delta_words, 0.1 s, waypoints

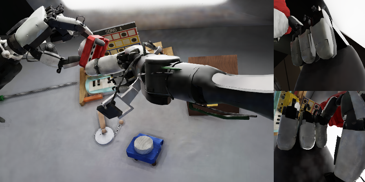R -218 515 489, -85 -29 45, -15 -67 -72, 10, tips 40 91 66, 42 55 72, 22 76 5, 36 77 -8, 48 76 -26. L -237 496 539, 84 24 -49, 51 -68 53, 42, tips 37 -100 66, 37 -31 69, 23 -70 6, 37 -68 -8, 51 -65 -21. Camera 719, -18 77 61, 98 22 0

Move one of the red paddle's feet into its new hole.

R tipaway 0 open 21t500506502i500496502 L left 1 down 1 away 2 tipaway 0 close 42t500500500i500500500
